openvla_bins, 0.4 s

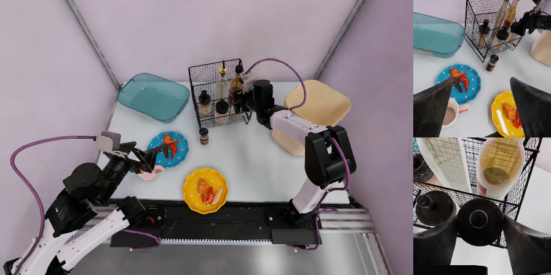R 149 -168 889, -38 -49 79, 90 -41 18, 62. L -197 28 618, 37 -75 55, 91 19 -36, 86. Camera 849, -3 -51 -86

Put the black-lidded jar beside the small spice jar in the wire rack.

128 130 135 123 130 128 63 128 128 128 128 128 128 255
